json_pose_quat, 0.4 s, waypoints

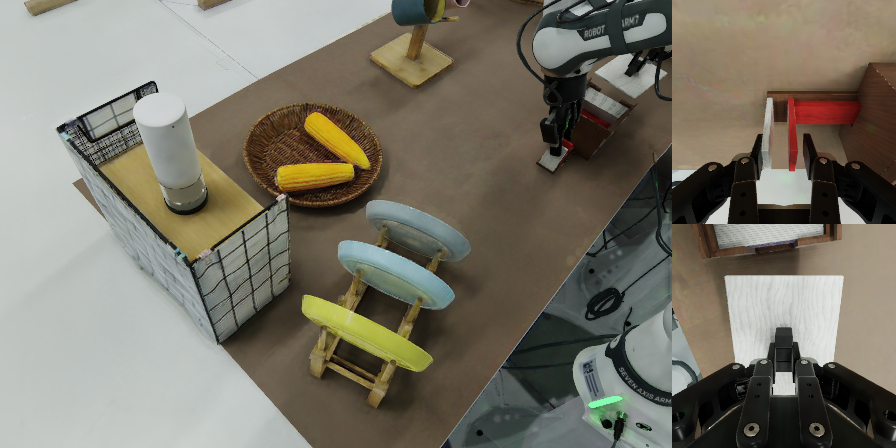R 341 -209 117, -1 -8 -100, 99 -14 0, 16. L 346 101 60, -41 0 -91, -1 -100 1, 39. Camera 246 960 732, 35 -45 -82, -72 -69 7
{"right": {"position": [0.341, -0.209, 0.117], "rotation": [0.024, 0.754, 0.656, -0.030], "gripper": 0.016}, "left": {"position": [0.346, 0.101, 0.060], "rotation": [0.002, 0.978, -0.005, -0.210], "gripper": 0.039}}

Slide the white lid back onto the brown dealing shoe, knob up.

{"right": {"position": [0.333, -0.199, 0.119], "rotation": [0.022, 0.760, 0.650, -0.027], "gripper": 0.000}}
